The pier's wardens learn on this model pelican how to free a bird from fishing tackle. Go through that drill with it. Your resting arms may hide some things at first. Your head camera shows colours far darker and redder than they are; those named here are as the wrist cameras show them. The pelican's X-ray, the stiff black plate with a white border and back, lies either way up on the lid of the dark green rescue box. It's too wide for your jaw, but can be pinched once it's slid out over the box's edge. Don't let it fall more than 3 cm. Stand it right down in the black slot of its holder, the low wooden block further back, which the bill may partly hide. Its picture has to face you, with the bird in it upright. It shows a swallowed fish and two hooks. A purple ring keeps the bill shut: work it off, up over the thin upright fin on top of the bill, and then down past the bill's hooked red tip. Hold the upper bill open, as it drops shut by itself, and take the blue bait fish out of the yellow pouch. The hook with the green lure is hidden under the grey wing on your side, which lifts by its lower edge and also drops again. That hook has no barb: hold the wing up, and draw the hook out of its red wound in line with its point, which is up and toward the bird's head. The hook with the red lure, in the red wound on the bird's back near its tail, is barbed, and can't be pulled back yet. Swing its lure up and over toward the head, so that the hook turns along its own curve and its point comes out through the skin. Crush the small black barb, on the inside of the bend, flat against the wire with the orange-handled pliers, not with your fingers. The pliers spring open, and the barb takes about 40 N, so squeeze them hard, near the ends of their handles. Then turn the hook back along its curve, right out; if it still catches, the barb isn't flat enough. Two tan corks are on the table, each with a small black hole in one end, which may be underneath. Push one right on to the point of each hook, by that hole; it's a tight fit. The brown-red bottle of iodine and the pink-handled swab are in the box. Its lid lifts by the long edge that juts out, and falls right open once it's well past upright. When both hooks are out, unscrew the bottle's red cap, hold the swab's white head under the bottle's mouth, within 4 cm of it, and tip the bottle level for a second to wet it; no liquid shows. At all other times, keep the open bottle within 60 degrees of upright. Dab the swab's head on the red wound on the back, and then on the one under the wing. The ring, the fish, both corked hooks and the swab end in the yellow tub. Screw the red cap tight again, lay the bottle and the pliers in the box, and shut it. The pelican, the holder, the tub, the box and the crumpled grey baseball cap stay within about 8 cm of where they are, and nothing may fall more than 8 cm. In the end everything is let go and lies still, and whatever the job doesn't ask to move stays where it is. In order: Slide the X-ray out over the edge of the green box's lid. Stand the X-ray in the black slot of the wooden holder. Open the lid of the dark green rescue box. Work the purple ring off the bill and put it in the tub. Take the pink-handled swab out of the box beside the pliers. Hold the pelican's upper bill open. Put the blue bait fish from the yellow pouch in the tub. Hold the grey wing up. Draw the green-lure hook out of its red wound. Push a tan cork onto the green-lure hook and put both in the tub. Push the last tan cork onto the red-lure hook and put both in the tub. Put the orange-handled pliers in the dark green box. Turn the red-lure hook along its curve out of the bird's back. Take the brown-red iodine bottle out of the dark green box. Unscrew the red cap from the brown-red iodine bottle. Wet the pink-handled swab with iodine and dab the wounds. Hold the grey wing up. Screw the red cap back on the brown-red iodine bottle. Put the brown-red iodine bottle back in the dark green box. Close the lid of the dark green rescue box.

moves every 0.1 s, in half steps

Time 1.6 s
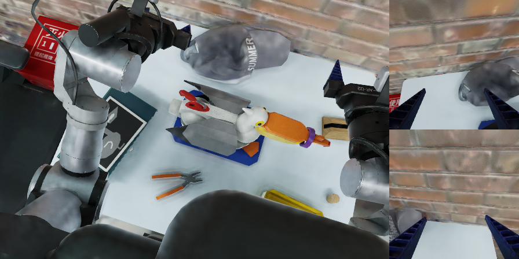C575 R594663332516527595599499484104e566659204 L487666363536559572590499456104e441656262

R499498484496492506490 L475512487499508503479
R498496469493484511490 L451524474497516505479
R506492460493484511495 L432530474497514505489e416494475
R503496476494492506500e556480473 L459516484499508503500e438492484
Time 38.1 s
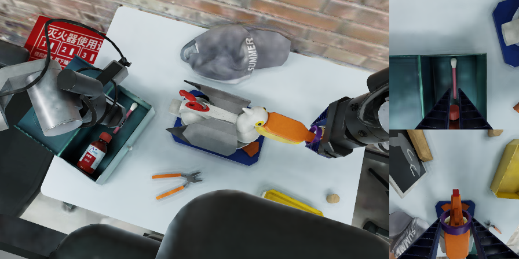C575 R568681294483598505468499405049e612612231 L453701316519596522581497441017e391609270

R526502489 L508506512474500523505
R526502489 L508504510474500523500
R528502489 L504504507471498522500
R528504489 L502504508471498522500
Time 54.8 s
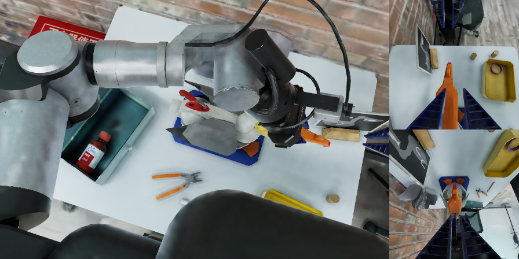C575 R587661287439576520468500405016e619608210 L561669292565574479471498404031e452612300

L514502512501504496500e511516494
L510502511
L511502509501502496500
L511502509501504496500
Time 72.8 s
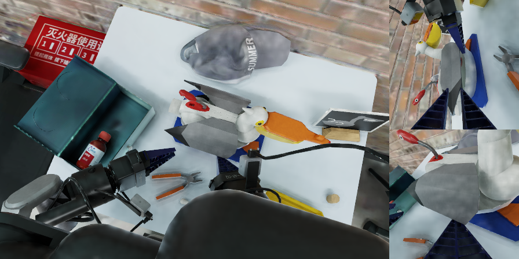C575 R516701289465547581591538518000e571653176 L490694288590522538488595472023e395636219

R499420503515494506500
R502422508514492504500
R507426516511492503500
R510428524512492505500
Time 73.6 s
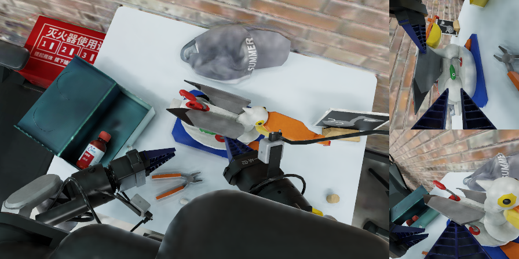C575 R519677296455534582586539532000e586649183 L490694288590522538488595472023e395636219

hold
R498496501
hold
R498496501
R499496503
R499496503
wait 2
L525504517499492503500
L549508534497484503500
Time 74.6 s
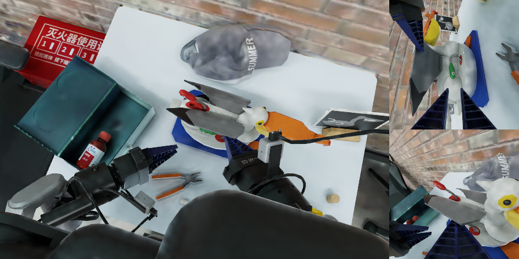C575 R518677296455534582586539532000e586649183 L493695292588524542488595471023e397637220

L564506536496482501500
L542506520496488501500
L542504520496490501500
L552510531495484504500
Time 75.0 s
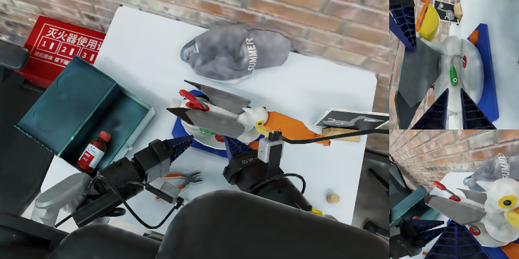C575 R518677296454534582586539532000e586649183 L503696298582527550489594467023e403644220

L564506536496482501500
L540504520498490501500
L528508514
L526514517
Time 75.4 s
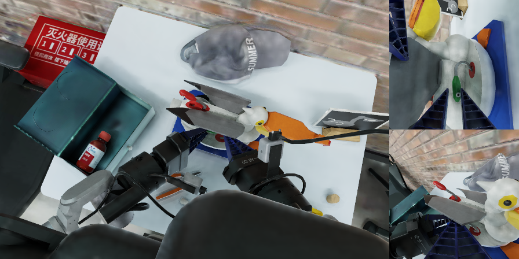C575 R518677296454533582586539532000e586649183 L511697303579528555492593465023e411650222

L520508510500500500477
L506506500501500502477
L499504498501500502485
L499504498498500501486
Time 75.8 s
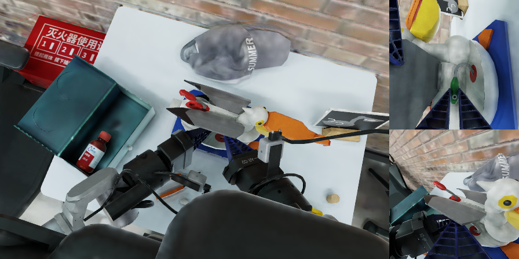C575 R518677296454533582586539532000e586649183 L513698304579528555491593465015e412651223

L499504498498500501486
L509498495
L516492493
L522486491
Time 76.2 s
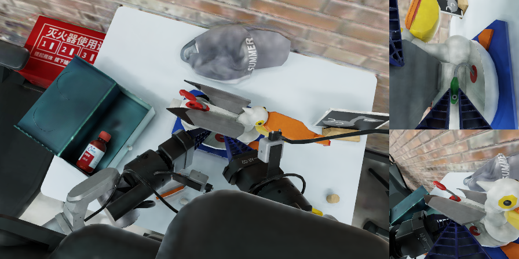C575 R518677296454533582586539532000e586649183 L513697304578529556491593465015e412651224

L527482487
L522486491
L522486491
L513484489
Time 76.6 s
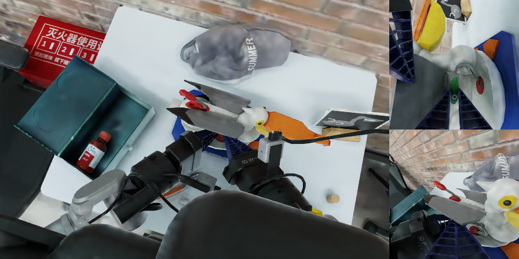C575 R518677296454533582586539532000e586649183 L518693302578528555491593465015e413652224

L505482488
L499492492
L500500494
L499504496
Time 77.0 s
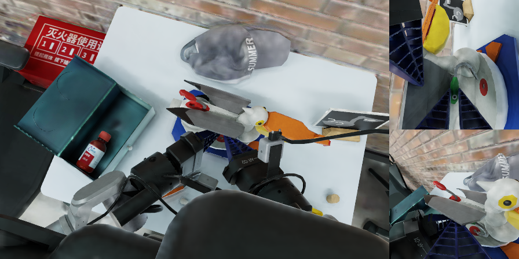C575 R518677296454533582586539532000e586649183 L518691301579528555492593465015e412651224

L499502496
hold
hold
L501504497
L501504497
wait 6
L480498477501504496490
L460496454501508491490
L451498453500506494490
L449494460493508492490
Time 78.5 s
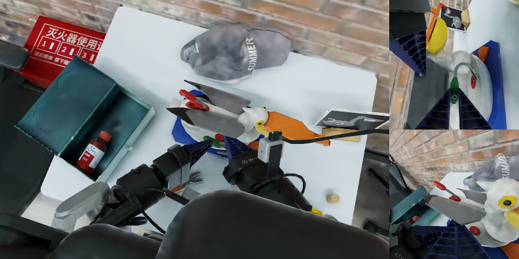C575 R518677296454533582586539532000e586649183 L512691294582525552494594465015e408647217

L443492462487510487490
L445494467487508487490
R496516487497502499500 L445494465486508488490
R492532475495504497500 L440494463483510487490
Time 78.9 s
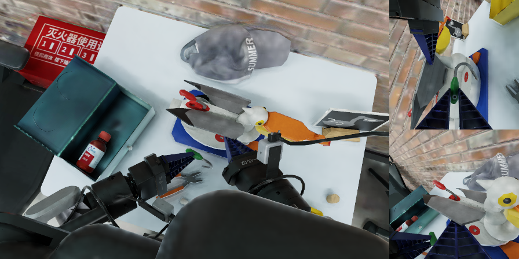C575 R518678295456534583587539530000e584649181 L500689284589520542501589455015e398637216

R488540468493504498500 L443496466484510489490
R489552472491506497500 L484482489483500487490
R489564474490508495500 L522466510478490484490
R493572479488508495500 L540456512477488480490
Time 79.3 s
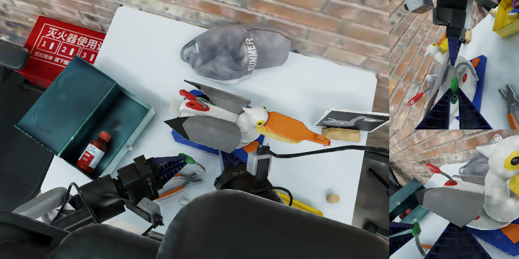C575 R516687291460539583589538525000e577651176 L497686282590518540509582444015e394633216

R496574487488508495500 L539456510479488480490
R499572498490506495500 L537458511479488480490
R499572504489506497500 L538456513478488478490
R506570517490506495500 L536456514478486478490
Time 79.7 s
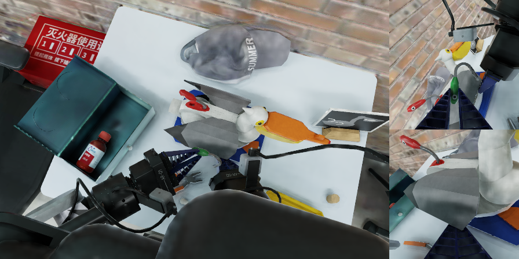C575 R516703291466547581591537516000e570653176 L506677285587511547528567432015e397637215

R510566524490508495500 L533458512479486480490
R516528497495504497500 L518474505447488467490
R517490469 L506490500419490451490
R536480455489506504514 L502498499421492452490
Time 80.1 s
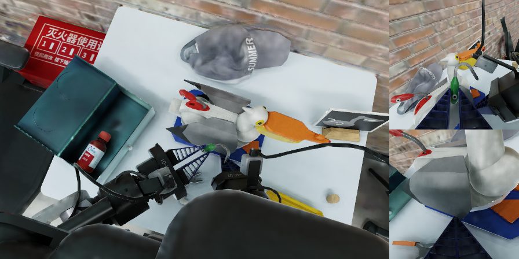C575 R519707289469551580592537512002e569653175 L509673286585509551549520415015e398638215

R550482454479512507508 L502498499429494456490
R546484468483510506500 L502498499445496467490
R546488468484510507500 L500498500445496467490
R558488464480514509500e525480479 L500498500433494461490
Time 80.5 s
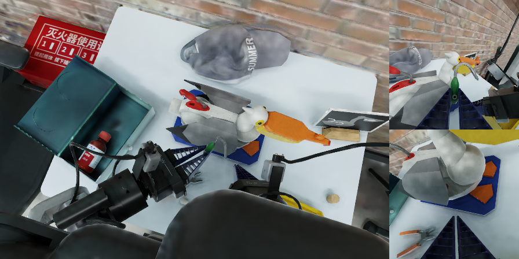C575 R528704282472559575590543500006e575650171 L509673286586509551551472419015e396637220

R550490471483512506500e518484484 L500498500448494469490
R551494477483510506509 L502498499447494467490
R562500471477512507509 L500500500434494458490
R557498481483510506505 L500500500448496469490
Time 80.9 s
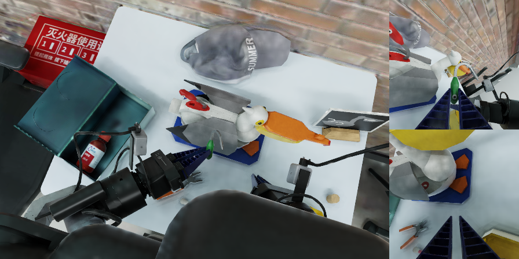C575 R539703276474569567587547485014e581646169 L509672286586508551540426446015e394636226

R555498482485510505506 L500500500448496469490
R563502475479512507505 L500496500434494460490
R556502479483510506500 L500500500446494469490e495496523
R560498483482510504506e531480505 L500500500443494466490e497498522
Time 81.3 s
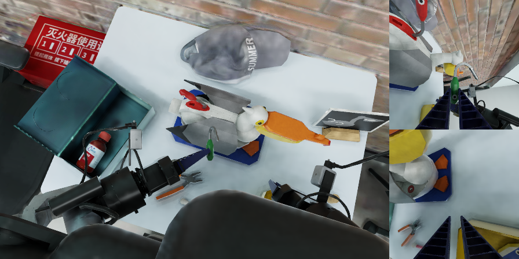C575 R551703271475577559582549470020e590640170 L509672286586509551516402490015e392634233

R566496476477512506506e535478510 L501498502429492458490
R557496488482510504500 L501500502450496468490
R557496488480510504506 L500500500447496467490
R566496483475512506505 L498502501425492457490
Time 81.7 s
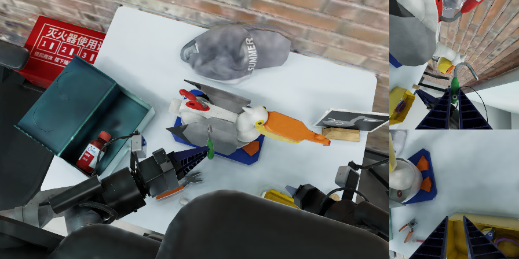C575 R562702267474584547576548456028e597636173 L509672286586509551487409538015e392634239

R556496492484510501500 L500500500448494471490
R554496493482510504506 L502498499486498490490
R565494485473510509506
R559494493482508504500
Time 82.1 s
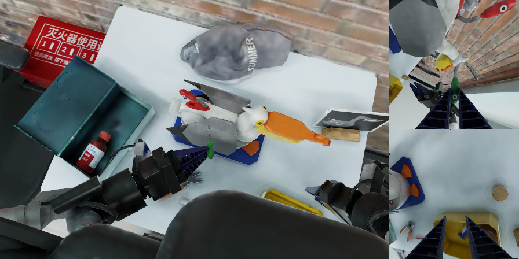C575 R573701264473589536570544444035e604631178 L509672286586509551479416550015e392633241

R554494493485508505505
R562492484476510510505
R561492493482510504500
R552494491484508503506
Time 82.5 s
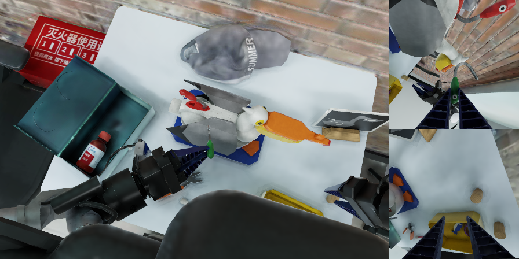C575 R583699262470592525564539434041e609627183 L509672286586508551478416550015e392633241

R548494484481506506506
R552492491485508505500
R540494493489506504500
R522498497478546509500
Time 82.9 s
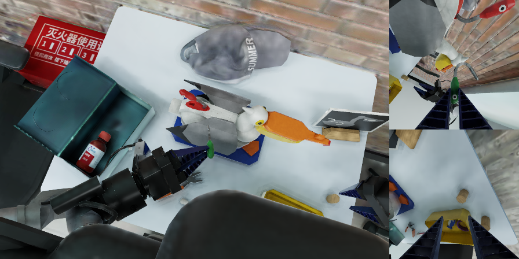C575 R591697260467593517554533423045e611625187 L509672286586508551478416550015e392633241

R508500499468586517500
R501502497468594519500
R503504495466594517500
R503502497466594517500e482522485
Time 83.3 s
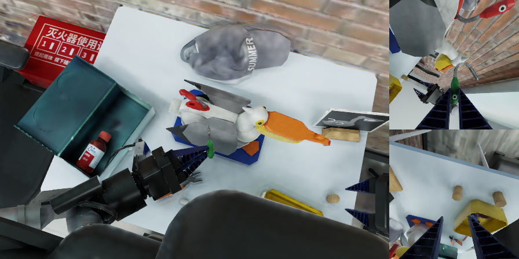C575 R592697260466593517484512402045e609627185 L509672286586508551478416550015e392633241

R502502499466594517500e480524483
R499512498482552510500
R501520497496508501500
R501520496
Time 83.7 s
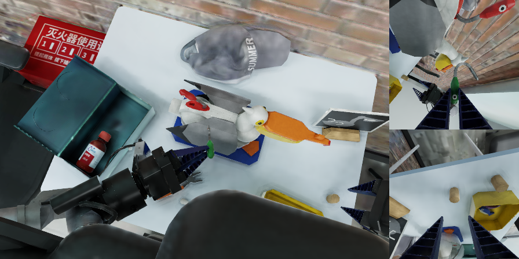C575 R592700260466593517454500411045e607630183 L509672286586508551478416550015e392633241

R501518497
R502516499
R500516500
R499516498
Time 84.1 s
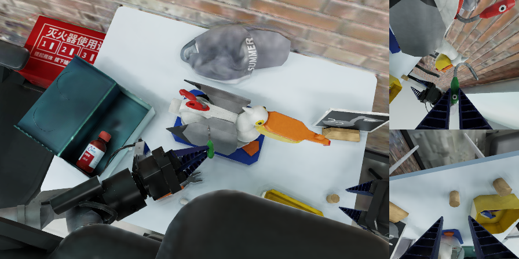C575 R592702260466593517454499411045e606631184 L509672286586508551478416550015e392633241

R501514497
R501508497
R501504497
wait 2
R495526504500500500495
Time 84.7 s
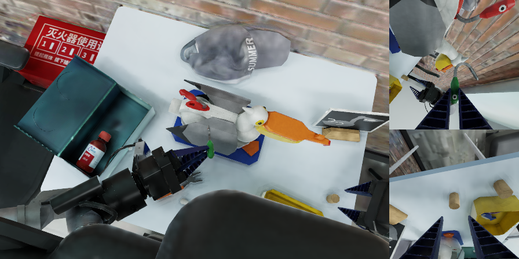C575 R592704260466593517454500411044e605632184 L509672286586508551478416550015e392633241

R490548508500500500495
R485556507500500500492
R488556508500500500495
R490534503498500501461
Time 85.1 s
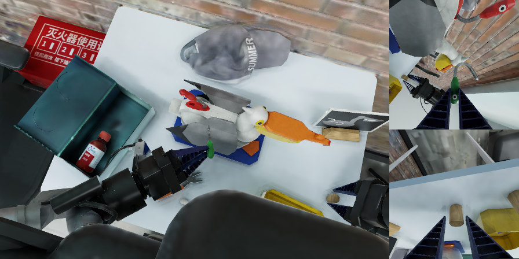C575 R589715262466593517455500411030e603637186 L509672286586508551478416550015e392633241

R497510499498500501463
R502500499500500500477
R501500497500500500477
R502502499500500500477
R495470504
R487436506
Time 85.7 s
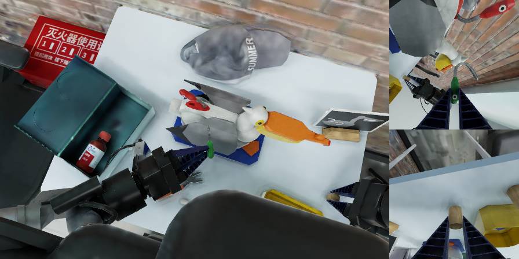C575 R588711263466592517454499411023e603636187 L509672286586508551478416550015e392633241

R465422522506494500490
R444424533509490501490
R433424541509490501490
R433424541509490501490
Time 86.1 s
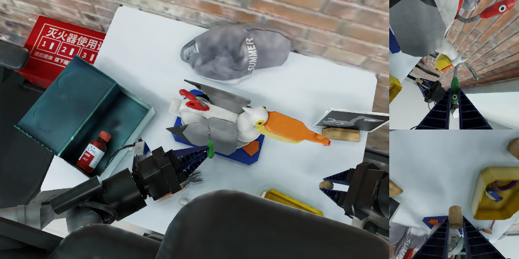C575 R576695270464591520458503409023e605635190 L509672286586508551478416550015e392633241

R431428539509488501490
R429430540509490501490e499510549
R423430540509490501490e497510556
R423432540510490499490
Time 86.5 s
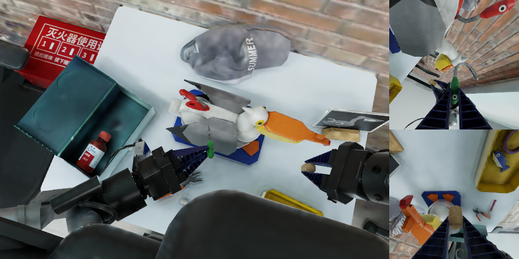C575 R563682277461590522463507407023e605636199 L509672286586508551478416550015e392633241

R420436539512490498490
R418438537512490498490
R428450532510492497490
R439460526510492497490e502482556
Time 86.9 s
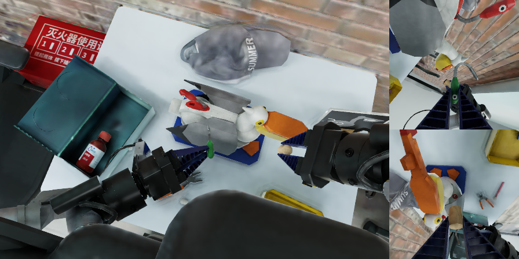C575 R547670285461588527468515406023e604636213 L509672286586508551478416550015e392633241

R442466523510492497490e504478551
R468480512506496498490
R462482512506496498490
R447478519510496497490
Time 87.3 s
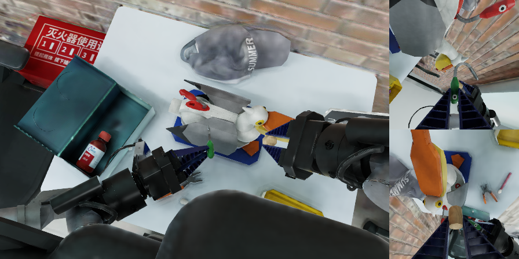C575 R536664289462587531471521406023e603634222 L509672286586508551478416550015e392633241

R435470521511494496490
R461484511506496498490e499482534
R458486507510496497490e499482528
R449486510513496494490
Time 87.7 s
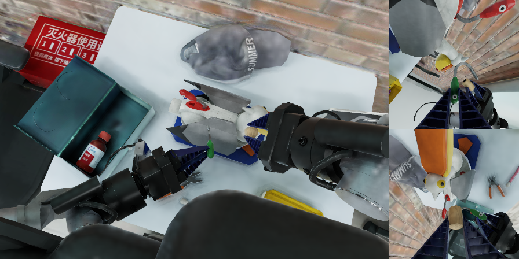C575 R526659293463586537474528408023e600632230 L509672286586508551478416550015e392633241

R429480508515492495490
R459490505510496497490
R462494493510498497490
R460496494511500496490e488494521
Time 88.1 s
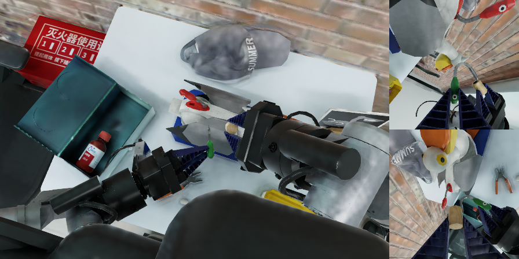C575 R518657294465583543475536410023e595633236 L509672286586508551478416550015e392633241

R454496488512496498490e490490522
R468498493511498496490
R472498492508498498490
R477498493506498498490
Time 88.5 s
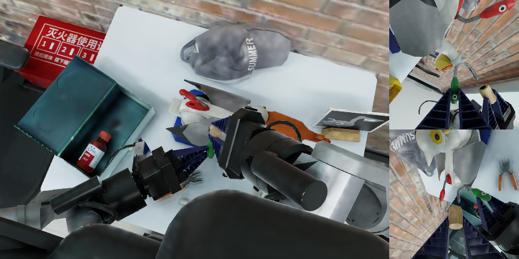C575 R510656293466580549477544413023e592632241 L509672286586508551478416550015e392633241

R485500494
R489502497503498497490e504484511
R489504499e504482513
R494504500
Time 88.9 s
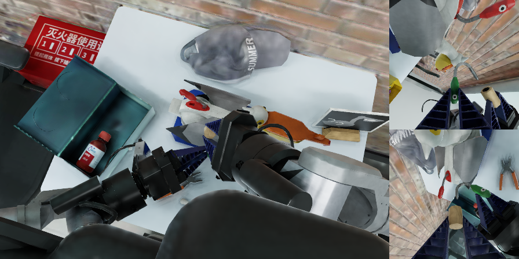C575 R507657292466580550479546414023e592630243 L509672286586508551478416550015e392633241

R498508501502500499490
R499512504
R501514502
R503510503e508492499
